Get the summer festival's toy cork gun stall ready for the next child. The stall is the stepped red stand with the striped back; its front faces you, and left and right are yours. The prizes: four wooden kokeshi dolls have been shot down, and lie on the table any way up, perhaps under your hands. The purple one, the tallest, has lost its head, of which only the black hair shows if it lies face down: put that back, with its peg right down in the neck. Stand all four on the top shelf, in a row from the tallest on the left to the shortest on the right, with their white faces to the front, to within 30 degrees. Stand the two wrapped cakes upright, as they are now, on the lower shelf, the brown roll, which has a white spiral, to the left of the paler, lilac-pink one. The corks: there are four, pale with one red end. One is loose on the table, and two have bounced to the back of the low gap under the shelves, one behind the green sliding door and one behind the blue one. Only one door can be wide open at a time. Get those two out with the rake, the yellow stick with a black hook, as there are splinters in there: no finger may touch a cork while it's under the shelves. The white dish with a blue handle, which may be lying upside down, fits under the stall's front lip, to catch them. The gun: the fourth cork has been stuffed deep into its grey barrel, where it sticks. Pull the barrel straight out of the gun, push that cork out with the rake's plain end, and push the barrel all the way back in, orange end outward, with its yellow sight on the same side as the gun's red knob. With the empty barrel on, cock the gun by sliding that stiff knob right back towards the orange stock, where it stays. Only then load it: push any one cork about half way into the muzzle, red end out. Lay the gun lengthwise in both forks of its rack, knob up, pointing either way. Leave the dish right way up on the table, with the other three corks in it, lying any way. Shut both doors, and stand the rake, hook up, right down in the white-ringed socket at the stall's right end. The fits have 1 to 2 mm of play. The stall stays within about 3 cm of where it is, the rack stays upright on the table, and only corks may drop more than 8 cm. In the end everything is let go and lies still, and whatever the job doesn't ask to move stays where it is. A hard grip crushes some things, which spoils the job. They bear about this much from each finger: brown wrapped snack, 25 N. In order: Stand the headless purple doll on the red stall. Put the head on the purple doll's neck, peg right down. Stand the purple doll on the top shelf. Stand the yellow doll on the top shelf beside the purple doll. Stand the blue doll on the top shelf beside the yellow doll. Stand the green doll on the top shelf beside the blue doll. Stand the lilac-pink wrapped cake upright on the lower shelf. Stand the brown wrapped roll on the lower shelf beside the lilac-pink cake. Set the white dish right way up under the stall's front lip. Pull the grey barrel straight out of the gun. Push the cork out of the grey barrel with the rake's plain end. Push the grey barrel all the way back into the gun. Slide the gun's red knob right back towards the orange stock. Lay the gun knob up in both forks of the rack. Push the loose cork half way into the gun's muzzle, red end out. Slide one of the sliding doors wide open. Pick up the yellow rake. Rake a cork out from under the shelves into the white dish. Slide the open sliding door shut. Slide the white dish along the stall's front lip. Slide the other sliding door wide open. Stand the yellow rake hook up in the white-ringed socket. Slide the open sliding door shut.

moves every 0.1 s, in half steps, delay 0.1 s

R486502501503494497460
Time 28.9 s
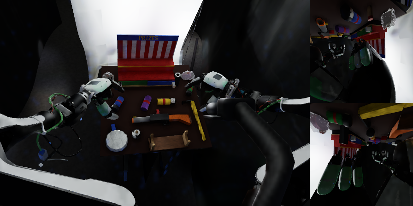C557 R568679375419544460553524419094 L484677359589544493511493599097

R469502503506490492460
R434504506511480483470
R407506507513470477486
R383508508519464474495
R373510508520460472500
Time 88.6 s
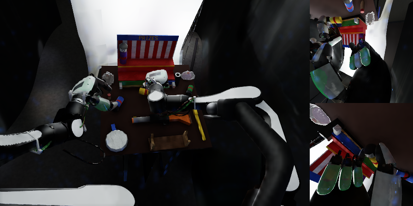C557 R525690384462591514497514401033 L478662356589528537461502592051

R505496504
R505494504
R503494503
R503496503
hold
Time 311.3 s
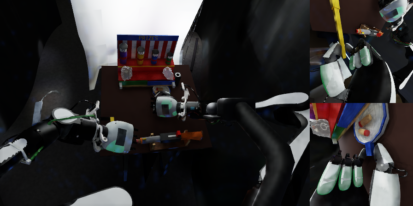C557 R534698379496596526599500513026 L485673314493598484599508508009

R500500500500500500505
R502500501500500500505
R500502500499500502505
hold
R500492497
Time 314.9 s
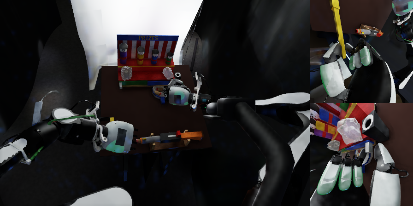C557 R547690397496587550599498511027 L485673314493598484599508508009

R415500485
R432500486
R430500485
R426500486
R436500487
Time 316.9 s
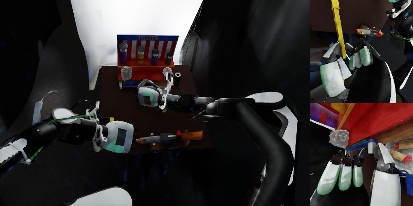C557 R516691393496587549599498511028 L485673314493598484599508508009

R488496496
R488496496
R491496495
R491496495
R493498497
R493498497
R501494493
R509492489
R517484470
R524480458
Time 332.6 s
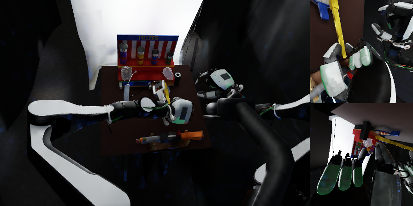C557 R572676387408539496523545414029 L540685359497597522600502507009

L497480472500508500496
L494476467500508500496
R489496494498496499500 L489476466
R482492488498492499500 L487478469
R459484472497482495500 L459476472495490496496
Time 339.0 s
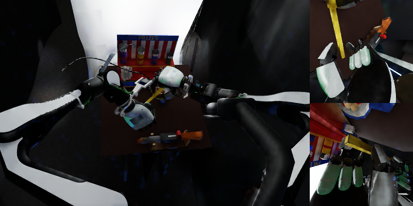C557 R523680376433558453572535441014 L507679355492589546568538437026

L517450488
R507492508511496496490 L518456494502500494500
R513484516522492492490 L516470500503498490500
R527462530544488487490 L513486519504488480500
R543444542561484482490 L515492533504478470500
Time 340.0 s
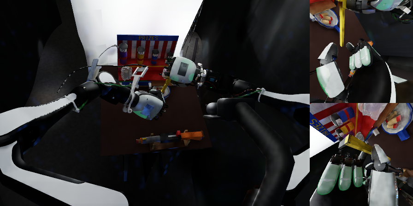C557 R538663388458590492590541486014 L517669364511585552590513459026

R600424542565484470490 L521518550502464478500
R578426553566484469490 L528516554504464480500
R561428565568486470490 L531518556502462481500
R523428573566488476490 L536518557500462487500
R492430573562488481490 L539518557498462490500
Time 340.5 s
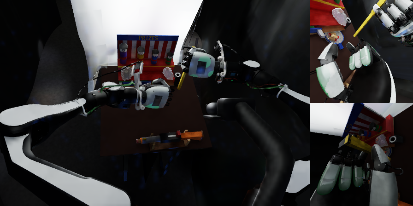C557 R554647400479589540597515517014 L521670378509580559599496490026

R476462555543490488490 L537512543498472493500
R472494531525492495490 L530512527495482496500
R480516512510494498490 L521508512497494497500
R490528502 L509504505
R496518499 L504500501
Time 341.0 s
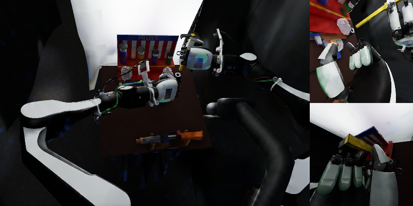C557 R552641409482576563597502525014 L526672386502581559599491508026

R498508499
hold
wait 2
R497506497
R497512495
R497512495
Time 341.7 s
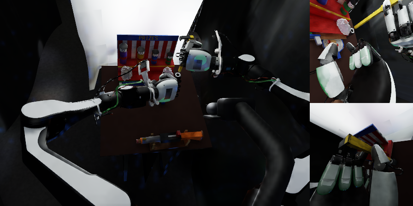C557 R551642409482576563597502526014 L526672387502581559599491508026

R497512495498502499490
R495512496
R495510496
R498508499
hold
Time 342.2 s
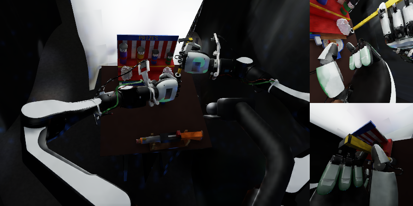C557 R551645409483576562597501525014 L526672387502581559599491508026

hold
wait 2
R498500499
R498502499
R497506497
R497512497497500500490
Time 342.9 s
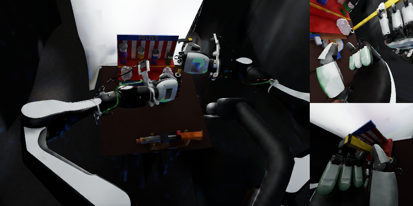C557 R551645409483576563597501525014 L526672387502581559599491508026

R497516497
R498516499
R498514499
R498514499
R498518499
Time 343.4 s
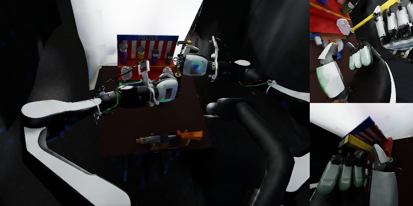C557 R550648408483576562597501525014 L526672387502581559599491508026

R497518497
R495516496
R497516497
R497514497
R497516497
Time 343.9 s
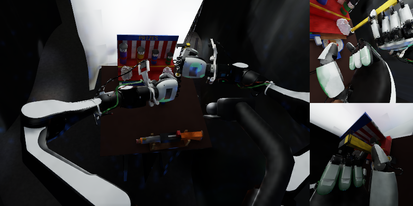C557 R550652408483577562597501525014 L526672387502581559599491508026

R497514497
R497514497
R497514497
R497516497
R497514497
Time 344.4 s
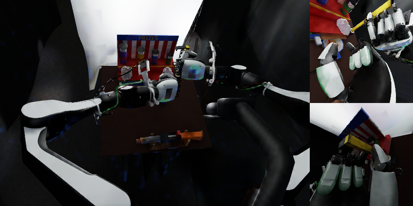C557 R550655408483577562597501525014 L526672387502581559599491508026

R497516497
R497516497
R497514497
R497514497
R497514497
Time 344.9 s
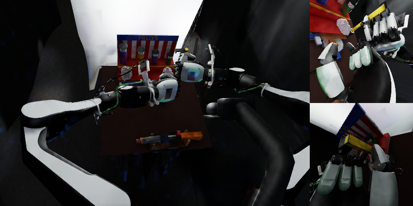C557 R550658408483577562597501525014 L526672387502581559599491508026

R497514497
R497514497
R496516499
R496514499
R497516497
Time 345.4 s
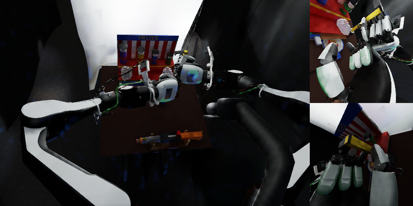C557 R550661408483577562597501525014 L526672387502581559599491508026

R497514497
R497514497
R497510497
R497510497
R497506497
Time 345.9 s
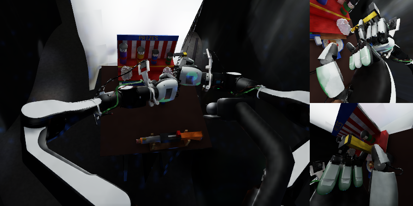C557 R550664408483577562597501525014 L526672387502581559599491508026

R497502497
R497502497
R497502497
R497502497
hold
R498502499500498500526 L493514497497500503500
R498502499500500500526 L485528493495500503500
R498500499500500500519 L472552490489502507500
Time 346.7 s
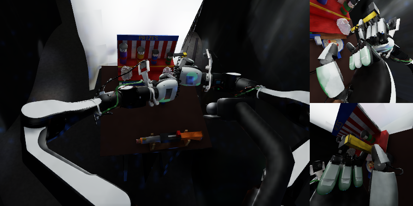C557 R550664408483577562597501525017 L526673386502581559599492508026

R502500501500500500512 L460576486486504511500
R506498492500500500508 L462566490488504511500
R508496481500500500506 L469550493491502508500
R512496460500500500505 L487526494495502503500
R522492448500502500505 L497510497
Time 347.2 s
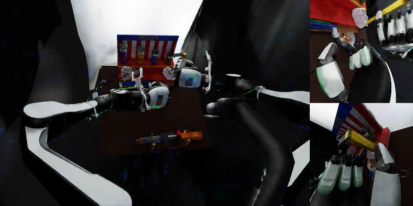C557 R549664405482577561596502526028 L519686384497586551600500507026

R529492454498502499505 L501504498
R534490468500502497505
R565474486
R597460498
R629444506
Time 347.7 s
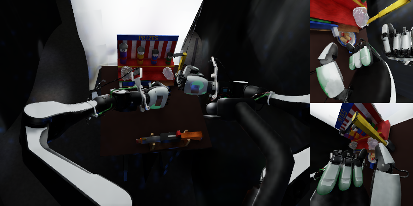C557 R555662396481577560596502528029 L519686384497586551600500506026

R646438510504506498500
R625446508504504498500
R597458507
R553476504
R523490503
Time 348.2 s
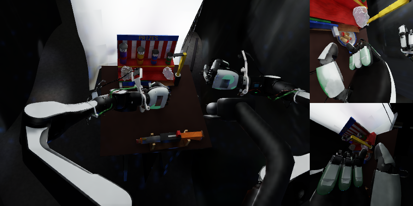C557 R581651398482576562597502526029 L519687384497586550600500506026

R506496499
hold
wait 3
L499502507
L499506514
L496510530
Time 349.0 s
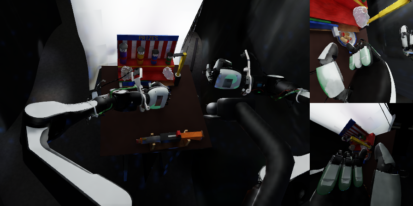C557 R582651398482576562597501525029 L519687384497586550600499506027

L494514542
L497512542
L502510532
L528504520
L550502512
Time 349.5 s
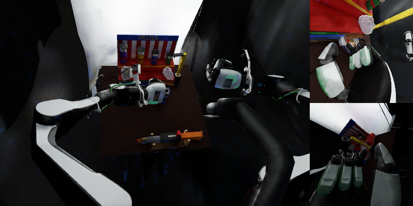C557 R582651398483576562597501525029 L517690392496586550600500507027

L572498510
L587498507
L567498503
L570498503
L572498507
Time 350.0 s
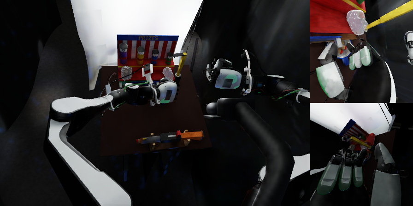C557 R582651398483576562597501525029 L529690394496586550600500507027

L562498506
L560496502
L553498504
L550498505
L544498502
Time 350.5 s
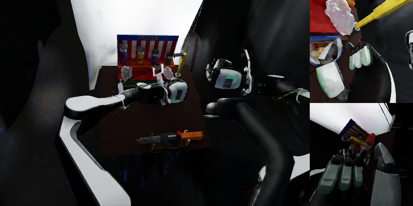C557 R582651398483576562597501525029 L541690396497587550600500507027

L537496502
L530498501
L527498501
L524498502
L523498500
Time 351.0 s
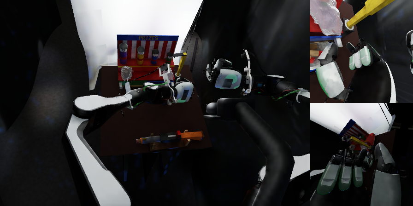C557 R582651398483576562597501525029 L547690397497586550600500507027

L520498501
L518498499
L518496499
L517494498
L515494497
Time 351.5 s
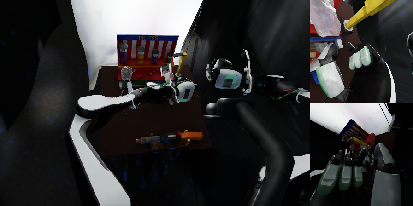C557 R582651398483576562597501525029 L548691398495587550600501508027

L514494496
L514494496
L514494496
L514494496
L514494496
L511494496
L504492488
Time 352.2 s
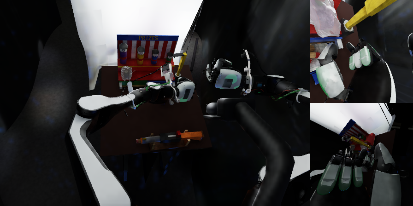C557 R582651398483576562597501525029 L548691398495587550600501509027

L498490480
L495482462
L492478450
L480478455
L460482470496494502500
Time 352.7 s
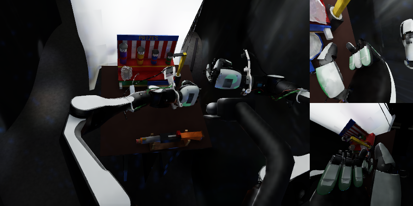C557 R582651398483576562597501525029 L552687389500586550600498503028

L419466476492492504500
L391446473490494502500
L365424470492494501500
L349418467489492501500
L367432477490492502500
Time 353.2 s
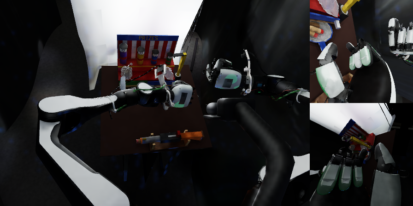C557 R582651398483576562597501525029 L539676378501591541600498503028

L389448487495492503500
L430474497499492502500
L459490503502494501500
L476500504499494502500
L482504503
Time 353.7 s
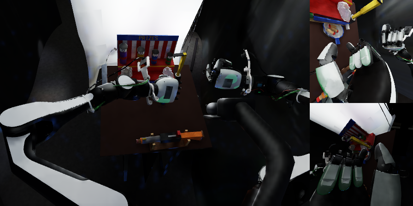C557 R582651398483576562597501525029 L524667375499592538600498505028

L485504503
L485504506
L486504504
L492502504
L496500502
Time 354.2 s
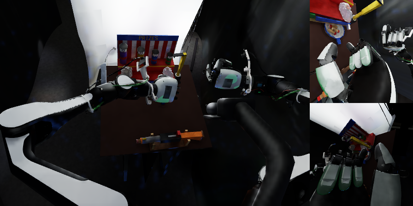C557 R582651398483576562597501525029 L523667375499592538600499506028

hold
hold
hold
hold
hold
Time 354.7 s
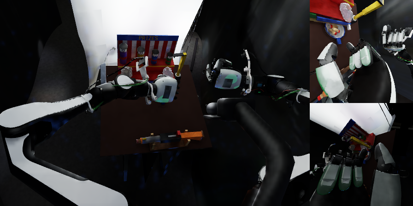C557 R582651398483576562597501525029 L523667375499593538600499506028

hold
hold
hold
hold
hold
